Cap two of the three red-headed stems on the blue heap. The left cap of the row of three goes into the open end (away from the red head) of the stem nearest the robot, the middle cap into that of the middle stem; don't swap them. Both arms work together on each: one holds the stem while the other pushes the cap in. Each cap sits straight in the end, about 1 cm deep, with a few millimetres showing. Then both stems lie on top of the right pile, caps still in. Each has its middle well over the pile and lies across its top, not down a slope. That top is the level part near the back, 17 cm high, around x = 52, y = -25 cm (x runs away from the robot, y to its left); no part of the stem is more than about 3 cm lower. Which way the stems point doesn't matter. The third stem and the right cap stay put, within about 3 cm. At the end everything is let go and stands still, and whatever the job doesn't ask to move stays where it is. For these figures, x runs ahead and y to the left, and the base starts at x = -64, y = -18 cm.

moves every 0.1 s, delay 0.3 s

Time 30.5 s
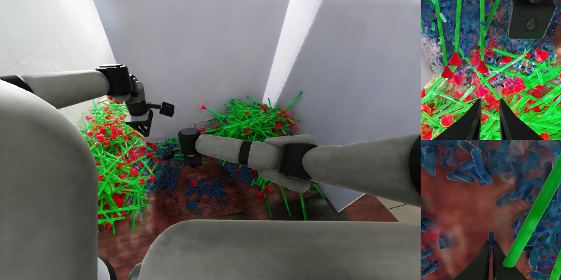C546 R483645353498600506488494599003e550571302 L444606359500600499512499401016e419527279

R512492501518496501498
R511492499518495501498
R511493498518496500498
R511493497517496500498
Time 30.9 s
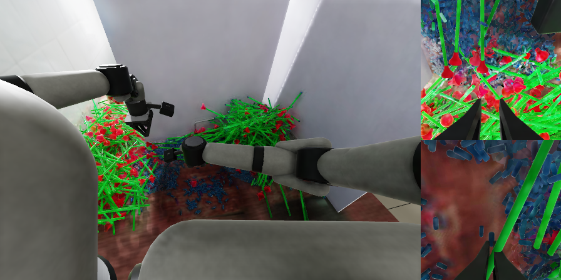C546 R487641355497595530483470594003e559573301 L444606359500600499512499401016e419527279

R509492498517495501498
R510491499518496501498
R511493497518496501498
R510493497518495501498
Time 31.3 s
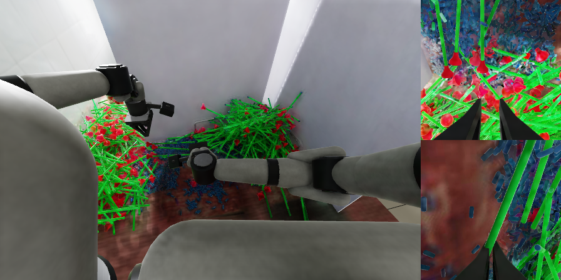C546 R492637355493582557478443579003e568576296 L444606359500600499512499401016e419527279

R510492497517495501498
R510492497517496501498
R508492496518495501498
R507493496518495501498
